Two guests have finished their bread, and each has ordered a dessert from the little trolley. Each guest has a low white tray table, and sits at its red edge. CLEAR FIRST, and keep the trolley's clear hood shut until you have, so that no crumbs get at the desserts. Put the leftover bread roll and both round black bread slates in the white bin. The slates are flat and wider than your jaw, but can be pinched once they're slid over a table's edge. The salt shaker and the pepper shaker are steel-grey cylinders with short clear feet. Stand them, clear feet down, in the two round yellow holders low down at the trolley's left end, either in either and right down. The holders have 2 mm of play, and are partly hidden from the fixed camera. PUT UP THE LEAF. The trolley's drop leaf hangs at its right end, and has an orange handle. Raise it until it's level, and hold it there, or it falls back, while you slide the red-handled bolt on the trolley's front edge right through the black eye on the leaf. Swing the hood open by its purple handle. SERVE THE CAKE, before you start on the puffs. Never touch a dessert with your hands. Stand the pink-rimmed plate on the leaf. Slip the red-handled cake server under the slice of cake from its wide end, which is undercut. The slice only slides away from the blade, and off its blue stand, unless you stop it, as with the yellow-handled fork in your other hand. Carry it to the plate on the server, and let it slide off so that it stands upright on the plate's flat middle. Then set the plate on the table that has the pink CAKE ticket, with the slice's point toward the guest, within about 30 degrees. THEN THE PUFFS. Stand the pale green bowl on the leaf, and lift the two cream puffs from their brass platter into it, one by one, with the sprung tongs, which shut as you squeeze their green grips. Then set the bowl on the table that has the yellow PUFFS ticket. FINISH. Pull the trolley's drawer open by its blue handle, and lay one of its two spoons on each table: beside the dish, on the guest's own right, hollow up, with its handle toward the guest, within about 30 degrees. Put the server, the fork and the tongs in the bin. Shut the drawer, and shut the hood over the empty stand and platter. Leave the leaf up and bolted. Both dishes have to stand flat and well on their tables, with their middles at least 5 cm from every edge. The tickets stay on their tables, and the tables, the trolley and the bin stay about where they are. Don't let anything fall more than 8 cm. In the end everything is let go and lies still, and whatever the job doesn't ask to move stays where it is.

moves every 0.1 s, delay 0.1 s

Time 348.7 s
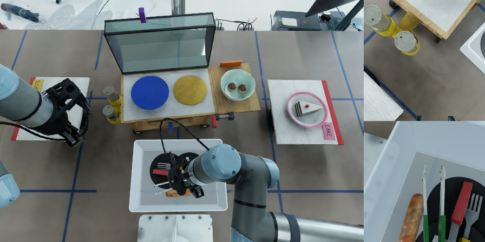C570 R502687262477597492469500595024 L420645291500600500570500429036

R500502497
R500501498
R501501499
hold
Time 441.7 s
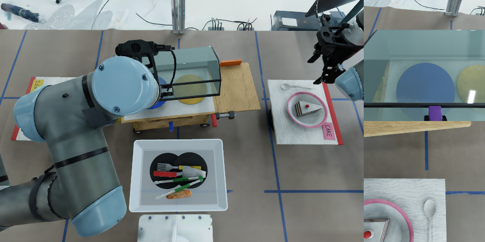C570 R614653351494600500502500600087 L475629317494589544599501512017

L502513489503501500490
L503515488503501500490
L502512490
L502514490503500500490
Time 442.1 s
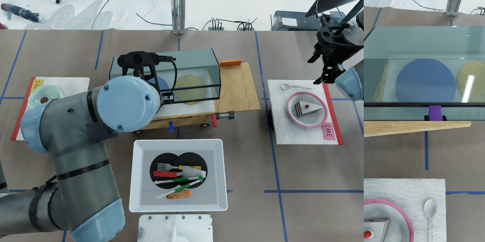C570 R614653351494600500502500600087 L475632315494588547599501511017

L502515490503500500490
L502517489504500500490
L502513491
L502514491503500500490
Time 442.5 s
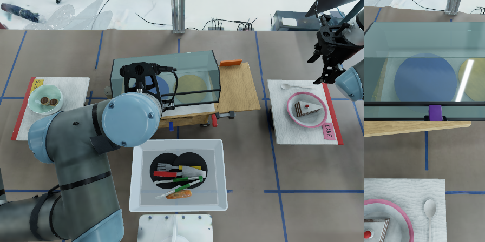C570 R614653351494600500502500600087 L476636313494587549599501511017

L502515491503500500490
L502518490503500500490
L502515492
L502517493503500500490
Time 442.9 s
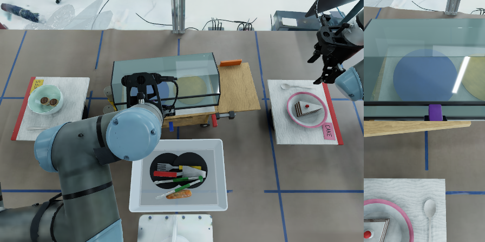C570 R614653351494600500502500600087 L476640311494585552599500511017

L502518493
L502519492503500500490
L502515494
L502516494503500500490
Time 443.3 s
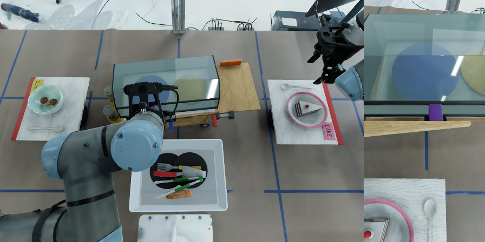C570 R614653351494600500502500600087 L476644309494584553599500511017

L502518495503500500490
L502520494504500500490
L502516495
L502511497
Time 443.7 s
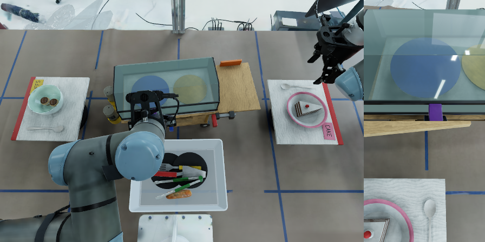C570 R614653351494600500502500600087 L476649307493583556599500512017

L501506498
L501503499500501500523
L501501500500501500523
L501501500500500500523
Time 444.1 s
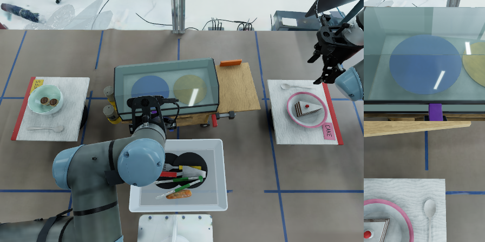C570 R614653351494600500502500600087 L476650307493582557599500511017

L501500500500500500523
L501500500500500500517
hold
hold
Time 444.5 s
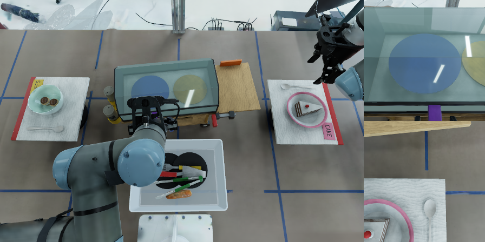C570 R614653351494600500502500600087 L477650307494582557599500511040

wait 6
L499495497
L500490494
L501485490
L502481488
L502479487
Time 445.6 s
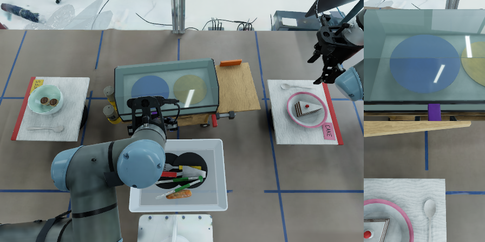C570 R614653351494600500502500600087 L477648305493582557599500511040

L502479486
L502479486
L502478488500500500540
L501477490500500500540
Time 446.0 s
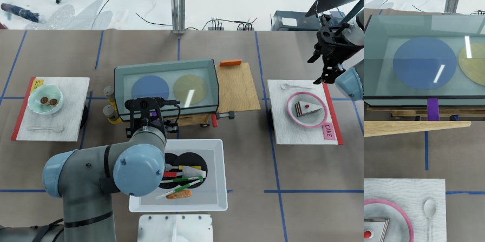C570 R614653351494600500502500600087 L477644303493582557599500511040

L501476492500500500540
L501475493500500500540
L501475494500500500536
L501474494500500500520
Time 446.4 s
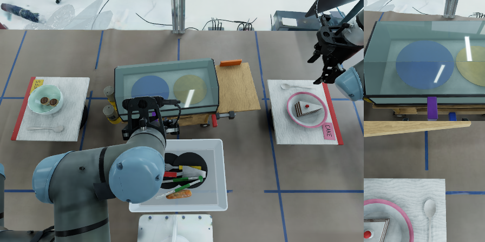C570 R614653351494600500502500600087 L477639301493582557599501511074

L501475495500500499507
L501481496500500499508
L501487497
L501492498
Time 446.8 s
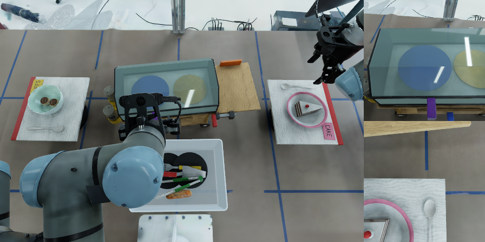C570 R614653351494600500502500600087 L477633299493582557599500511088

L501496499
L501497499
hold
hold
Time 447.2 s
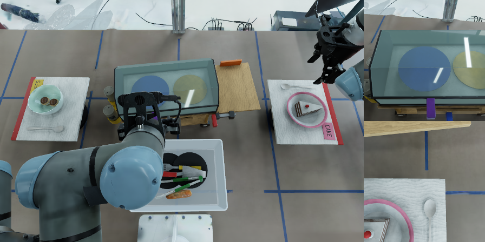C570 R614653351494600500502500600087 L478631299494582557599500511088

hold
hold
hold
hold
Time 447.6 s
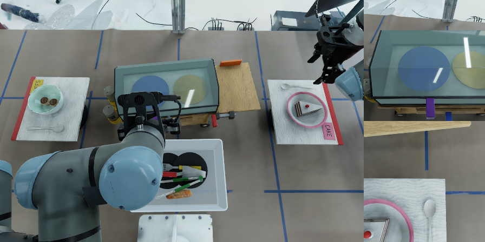C570 R614653351494600500502500600087 L478631299494582557599500511088

hold
hold
hold
hold
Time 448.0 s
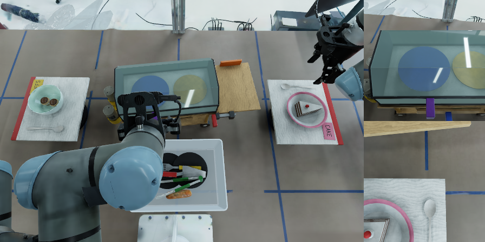C570 R614653351494600500502500600087 L478631299494582557599500511088

hold
hold
hold
hold
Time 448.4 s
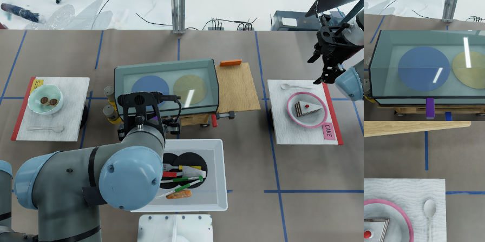C570 R614653351494600500502500600087 L478631299494582557599500511088

done
